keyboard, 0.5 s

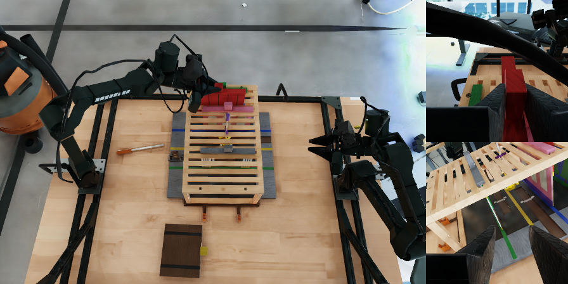R 310 833 363, -91 37 19, 32 31 90, 30. L 14 774 540, 95 31 0, 0 0 -100, 14. Camera 1047, 0 91 41, 100 0 0

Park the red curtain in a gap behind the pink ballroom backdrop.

L> f23 s1 x14
